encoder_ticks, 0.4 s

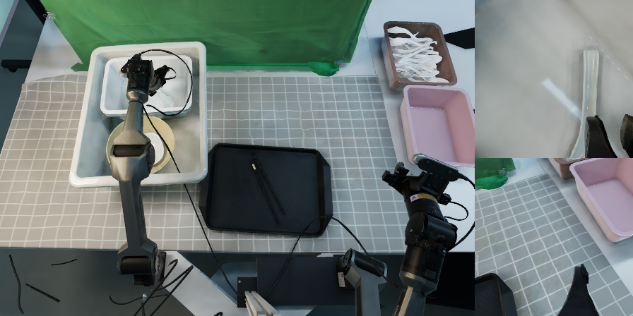R joints -25 40 -42 2 42 -2, 218 -387 275, 74 -32 -59, -39 -92 0, 53. L joints 2 143 -140 7 67 -50, 595 337 86, 41 9 -91, 69 -69 24, 22. Camera -26 43 943, 38 0 -93, 2 -100 1
1764,2502,1568,2066,2528,2030,53,2072,3678,460,2123,2812,1480,22

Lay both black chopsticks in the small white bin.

1764,2502,1568,2066,2528,2030,54,2021,3466,664,2062,2815,1603,55
